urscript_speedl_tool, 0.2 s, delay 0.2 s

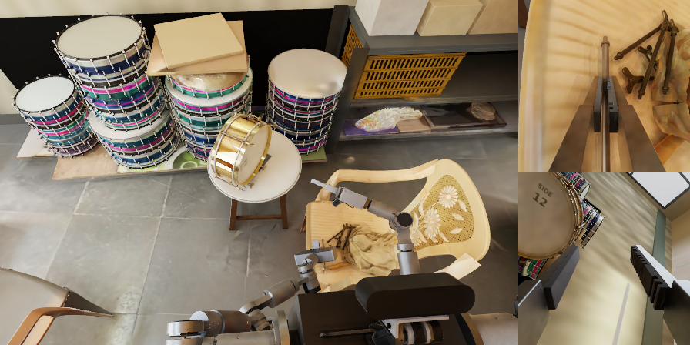R 206 861 578, -88 0 48, -29 -80 -53, 43. L 300 1290 499, 41 75 52, 89 -46 -3, 5. Camera 1328, 1 81 58, 100 -1 0

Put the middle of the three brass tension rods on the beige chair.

speedl(in_tool([0.000, 0.000, 0.000, 0.00, 0.00, 0.00]), a=5) # right
rq_move(135) # right
speedl(in_tool([-0.009, -0.003, 0.006, 0.00, 0.00, 0.00]), a=5) # left
rq_move(255) # left
